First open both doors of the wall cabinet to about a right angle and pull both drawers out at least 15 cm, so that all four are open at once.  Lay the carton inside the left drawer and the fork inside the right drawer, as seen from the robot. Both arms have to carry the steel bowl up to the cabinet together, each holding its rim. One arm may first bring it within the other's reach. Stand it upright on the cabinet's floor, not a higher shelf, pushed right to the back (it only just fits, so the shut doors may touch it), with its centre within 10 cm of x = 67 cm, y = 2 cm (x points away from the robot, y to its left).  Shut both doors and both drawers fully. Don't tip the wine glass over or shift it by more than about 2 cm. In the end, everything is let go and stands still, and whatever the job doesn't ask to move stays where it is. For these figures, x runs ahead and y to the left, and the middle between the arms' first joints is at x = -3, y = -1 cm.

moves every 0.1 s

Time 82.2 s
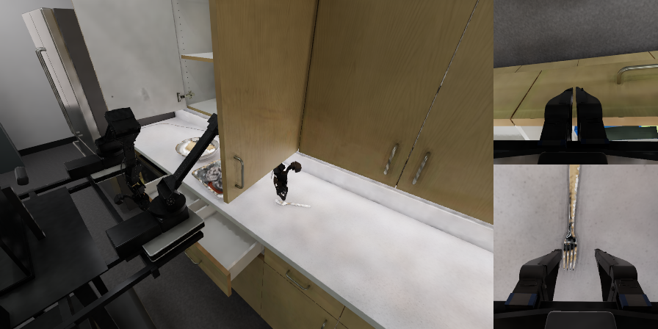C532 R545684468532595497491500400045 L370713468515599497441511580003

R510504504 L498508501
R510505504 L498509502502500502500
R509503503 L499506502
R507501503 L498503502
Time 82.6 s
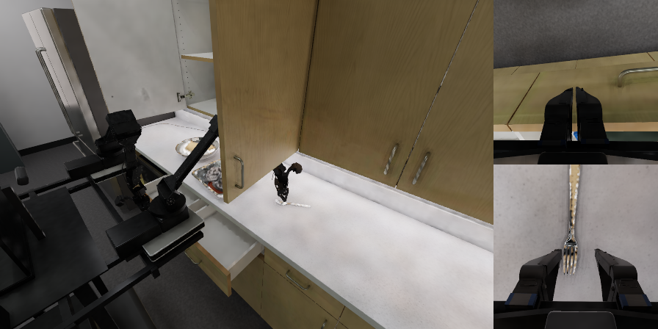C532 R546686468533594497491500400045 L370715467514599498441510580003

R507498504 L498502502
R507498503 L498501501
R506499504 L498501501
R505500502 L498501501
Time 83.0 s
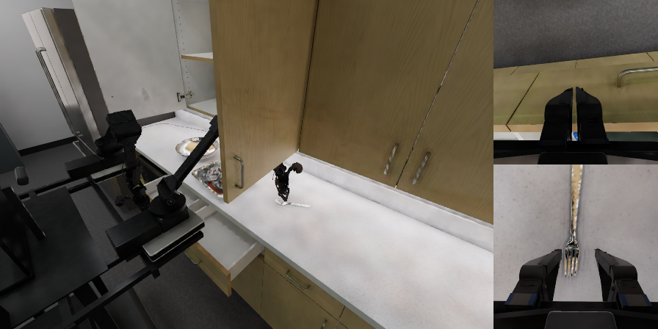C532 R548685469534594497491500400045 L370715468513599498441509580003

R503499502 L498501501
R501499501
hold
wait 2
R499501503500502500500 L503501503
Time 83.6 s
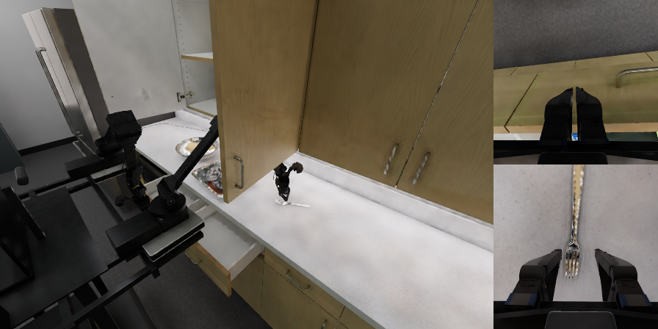C532 R548685469534594498492500400045 L369716468513599499441509580003

R498503504500504500500 L504500505500499499500
R497506506500506500500 L510501511501497497500
R495508509500507500500 L514502516501495497500
R496511509500505501500 L519504523502493496500
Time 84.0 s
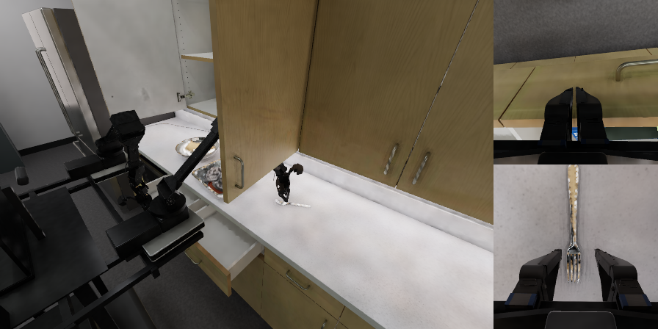C532 R549687469534594495484500401045 L373716472515599500439509579003

R498513508 L522505525503493495500
R501518504 L523506527503492495500
R503520503 L525506530503490495500
R504519502 L525507531504491494500
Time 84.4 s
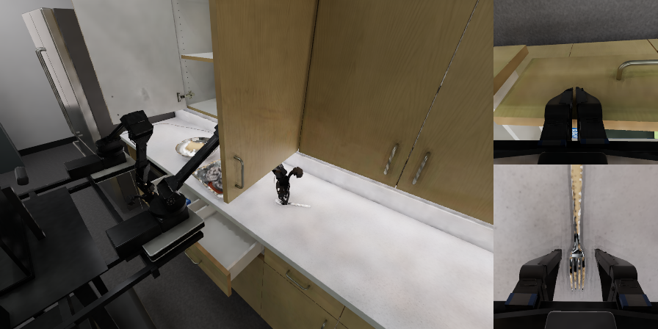C532 R549694471533594494484500401045 L380718480520598505435510575003

R505517502 L526507530504492494500
R503513500 L525507530505493494500
R502508499 L526507530505493494500
R501504499 L527507531505493493500
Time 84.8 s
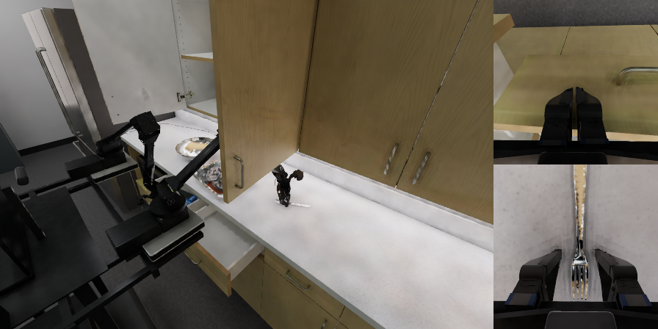C532 R551697471534594495484500401045 L388721489526596511432510573003

R500504498 L527507532506493493500
R499504498 L527508533506494493500
R498504498 L526508533507494493500
R498504498500501500460 L527508533507494493500
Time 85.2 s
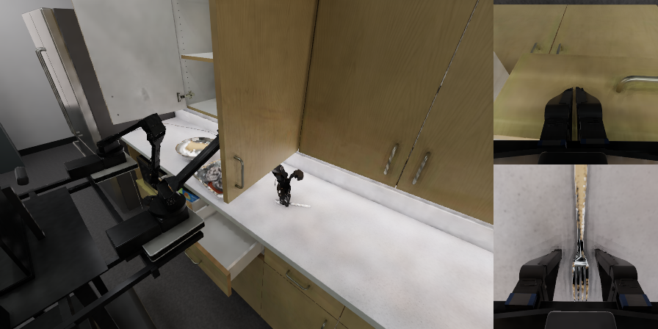C532 R551697471534594495484501401038 L397725498532593519430509571003

R498504498500501501460 L528508533507495493500
R497504498500501501469 L528508534508495493500
R495505500499500501487 L528508535509495493500
R496504499499500501487 L528507533508495493500
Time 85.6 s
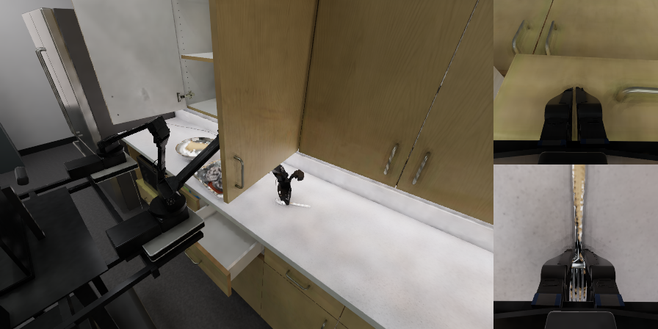C532 R552697471535594495483501401015 L406729507537588528429507570003

R496503500500500501487 L526507531508496493500
R497503499 L522505527507496494500
R497503499 L519503523506497495500
R497500499 L516502519505497496500
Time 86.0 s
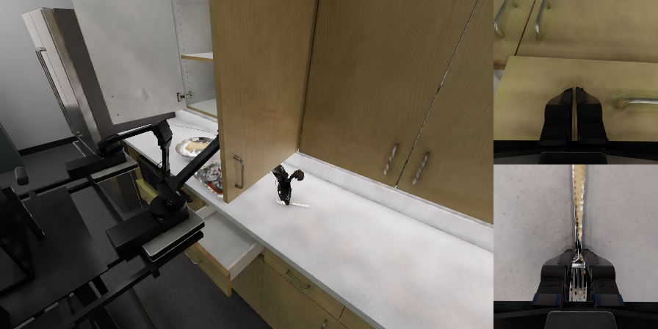C532 R552697471535594495483501401015 L412731515541584536428506569003

R497496499 L514501516504497496500
R498486499 L512500514503498496500
R497477499 L510499512502498497500
R497469500499497500490 L508498509502498497500
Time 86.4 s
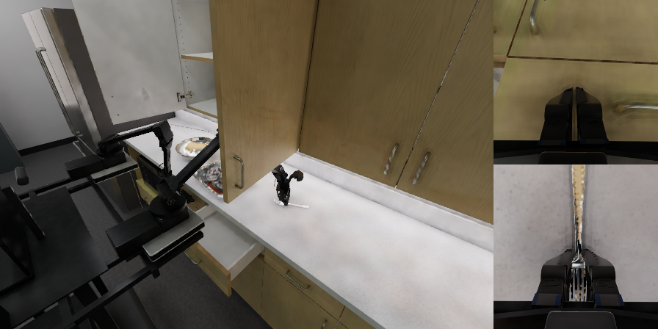C532 R549696470532595493483499402015 L414733517542582538428505569003

R498463503499494498490 L507498508501498498500
R500465504499494498490 L506493506501498498500
R500471505500494498490 L503490503
R501478507501495498490 L498483498500500499500
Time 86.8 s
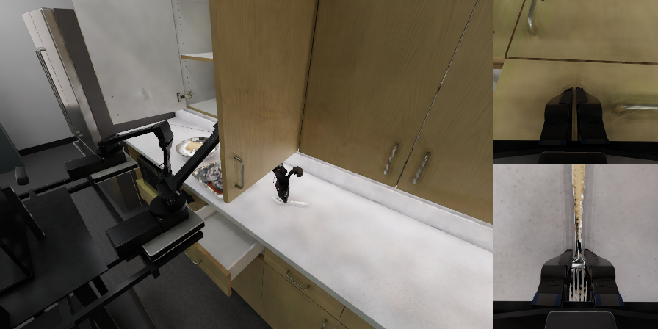C532 R548691468531595493488497401015 L413732518541582539428504569003

R503481508501497497490 L496475491500503500500
R504483508501498497490 L492469486499504500500
R505482508502498497490 L491466481498505500500
R504482508502498497490 L494460483497504499500
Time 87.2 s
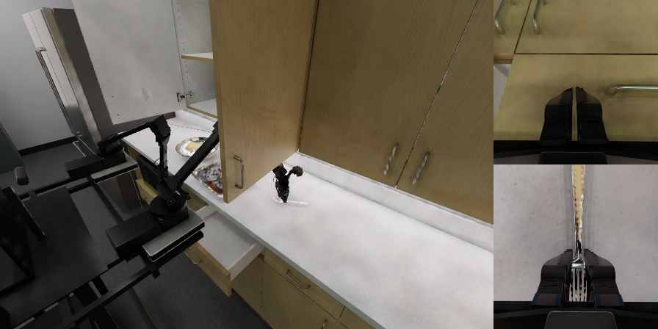C532 R548690469531595493489496401015 L409724514541584536431503572003

R504482508502498497490 L496456487497502497500
R504486506501499497490 L498466492497500497500
R502493503 L498468492497500497500
R501498501 L497466492496499496500
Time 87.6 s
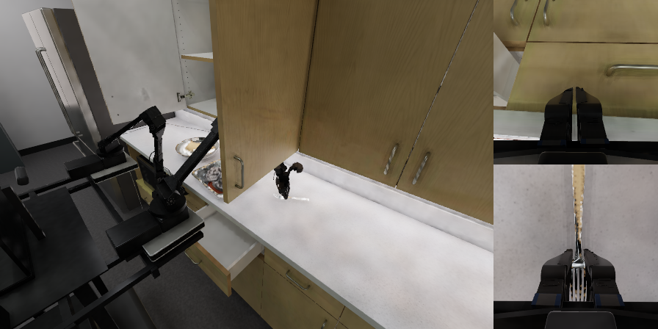C532 R549687470534594494490498401015 L407712511543584533431507572003

L498466492496499496500
L500477494497500497500
L499480495497499497500
L498481495497499497500
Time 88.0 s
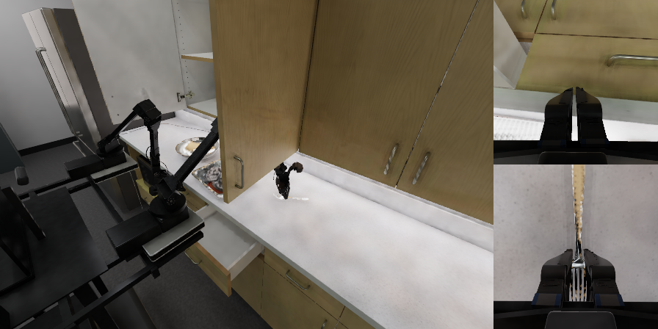C532 R549686470534594494490498401015 L406705509545584530431511571003

L499481495497499497500
L500483495497500497500
L500485496498500497500
L501487497498499497500
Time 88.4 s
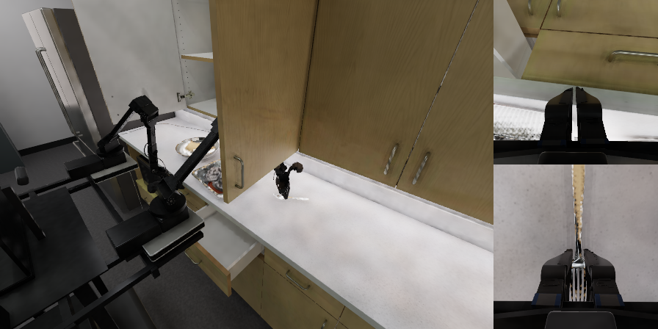C532 R549686470534594494490498401015 L405701508546584528431514571003

L501488497498499497500
L501487497498499497500
L499488496
L500490497
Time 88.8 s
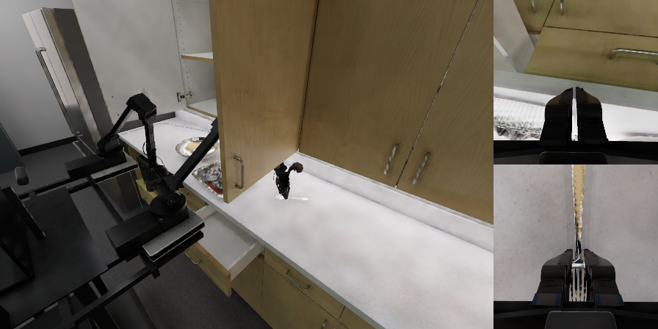C532 R549686470534594494490497401015 L405698508547584527430516570003

L501493497
L501495498
L501495499
L501496499
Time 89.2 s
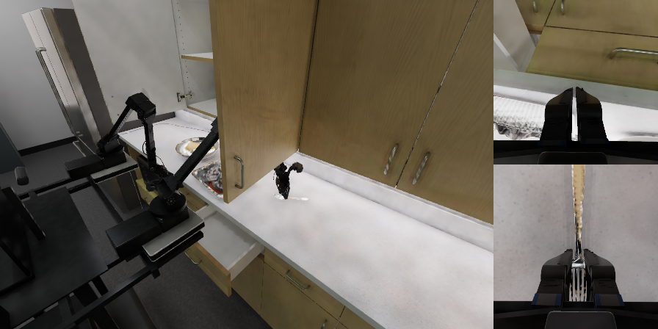C532 R549686470534594494490497401015 L405698508547584527430516570003

L501496499
L501497499
L501497499
hold
